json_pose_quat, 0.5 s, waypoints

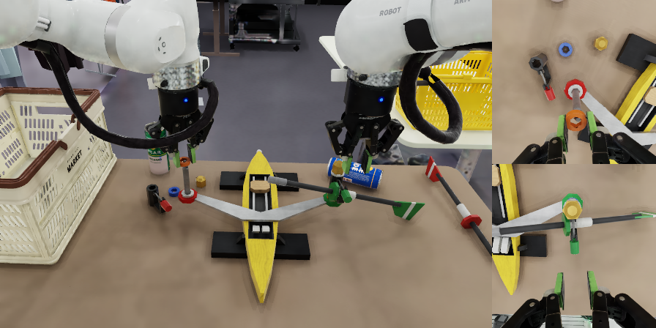R 490 -208 195, -1 0 -100, 10 -100 0, 33. L 567 130 151, 0 1 -100, 49 -87 0, 27. Camera -93 -8 585, 83 1 -56, 2 -100 2
{"right": {"position": [0.490, -0.208, 0.195], "rotation": [0.000, -0.999, -0.050, 0.003], "gripper": 0.033}, "left": {"position": [0.567, 0.130, 0.151], "rotation": [0.003, -0.967, -0.255, -0.003], "gripper": 0.027}}

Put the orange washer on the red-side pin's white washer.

{"right": {"position": [0.489, -0.209, 0.195], "gripper": 0.032}, "left": {"position": [0.569, 0.130, 0.147], "rotation": [0.002, -0.997, -0.073, -0.003], "gripper": 0.000}}
